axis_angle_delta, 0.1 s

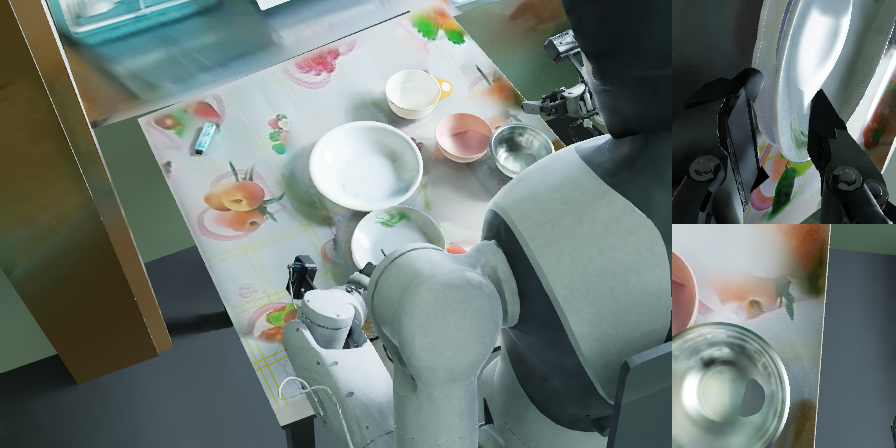R 449 -243 148, 79 12 -60, 14 -99 -1, 121. L 273 166 39, 51 -61 -60, 39 -46 80, 19. Camera -340 491 1242, 51 -21 -83, -37 -93 0

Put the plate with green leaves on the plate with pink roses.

left position: -0.9 1.2 1.5; rotation: -0.29 -0.71 -0.64 0.1; gripper: 2.1
